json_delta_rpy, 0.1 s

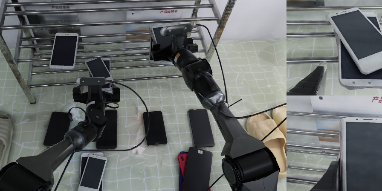R 588 -173 268, 88 13 -45, 16 -99 3, 76. L 529 60 130, 89 -3 -45, -5 -100 -2, 100. Camera -2 5 903, 53 -11 -84, -10 -99 6

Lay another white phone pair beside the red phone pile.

{"right": {"position": {"x": -12.8, "y": -2.6, "z": 0.9}, "rotation": {"roll": -0.1, "pitch": 0.1, "yaw": 1.0}, "grip": 0.60}, "left": {"position": {"x": 5.7, "y": -1.8, "z": -2.0}, "rotation": {"roll": -0.1, "pitch": -0.1, "yaw": 0.0}, "grip": 1.00}}
